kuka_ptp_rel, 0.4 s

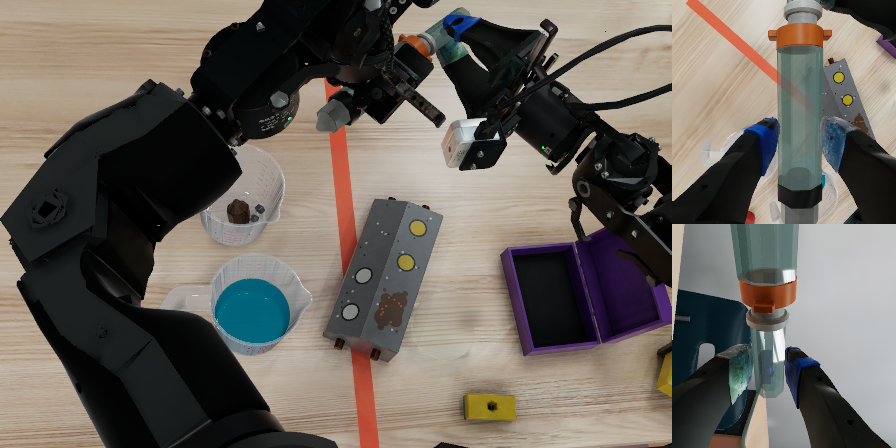R joints 35 33 -49 70 -41 -8 15, 443 -51 252, 76 65 -8, 9 1 100, 19. L joints -70 -26 64 78 -71 -2 75, 384 24 260, 26 -37 -89, -74 -66 6, 27. Camera 1 202 865, 37 -20 -91, -8 -98 18

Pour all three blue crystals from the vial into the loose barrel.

R: PTP_REL {A1 0.04, A2 0.00, A3 0.00, A4 -0.10, A5 0.00, A6 -0.02, A7 0.00}
R: GRIP(0.0)
L: PTP_REL {A1 -0.59, A2 1.91, A3 0.34, A4 -2.49, A5 0.33, A6 -0.45, A7 -0.34}
L: GRIP(0.0)
